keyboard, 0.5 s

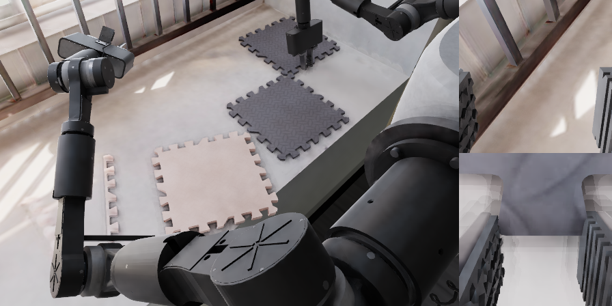R 284 812 1095, 19 95 -24, 78 0 62, 25. L -290 528 790, 6 37 93, 94 30 -18, 39. Camera 832, 0 77 64, 100 0 0

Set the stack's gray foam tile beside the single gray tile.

R> a1 f1 s1 z14 L> x1
